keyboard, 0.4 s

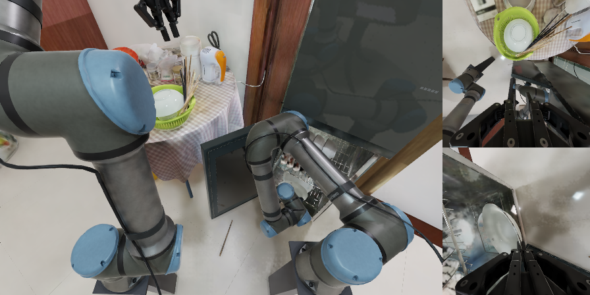R 363 1103 521, 27 91 32, -69 42 -59, 4. L -145 246 610, 25 95 -20, 66 -1 76, 30. Camera 1273, 0 78 63, 100 0 0

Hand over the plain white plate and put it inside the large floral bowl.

R> d29 f18 s14 i4 e1 l2 x4
